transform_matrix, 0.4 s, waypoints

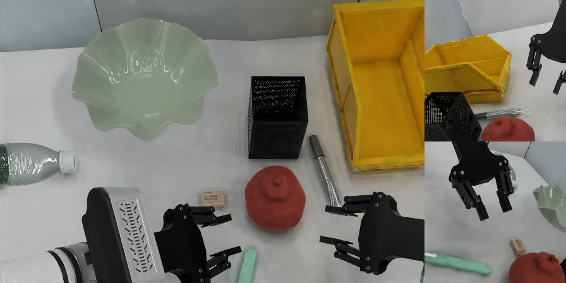R 350 -84 103, 42 71 -57, 91 -26 34, 28. L 344 49 106, 36 -75 -56, -93 -24 -28, 27. Camera 105 76 760, 49 -3 -87, -5 -100 0
right matrix: -0.088 0.905 0.415 0.350 0.658 -0.260 0.706 -0.084 0.748 0.335 -0.573 0.103; gripper: 0.028
left matrix: -0.080 -0.930 0.360 0.344 -0.622 -0.235 -0.747 0.049 0.779 -0.283 -0.559 0.106; gripper: 0.027

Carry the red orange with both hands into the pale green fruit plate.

right matrix: -0.171 0.812 0.558 0.380 0.927 -0.059 0.370 -0.101 0.334 0.581 -0.743 0.083
left matrix: -0.194 -0.828 0.526 0.381 -0.905 -0.056 -0.422 0.053 0.379 -0.558 -0.738 0.082; gripper: 0.026
